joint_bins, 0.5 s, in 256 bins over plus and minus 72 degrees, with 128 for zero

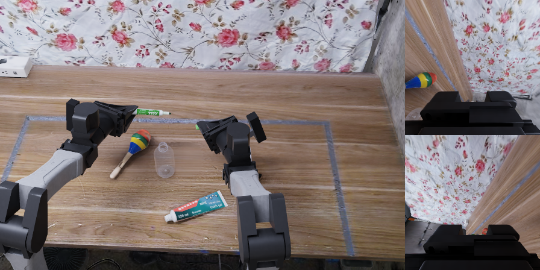R joints 7 98 59 29 -13 70, 493 -109 202, 92 35 -18, -5 -34 -94, 13. L joints -12 102 72 14 6 -83, 521 80 232, 92 -29 -26, 21 -17 96, 15. Camera -330 -138 1166, 63 2 -77, 3 -100 0

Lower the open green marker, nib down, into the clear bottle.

124 125 134 107 100 66 0 122 133 151 98 126 184 0
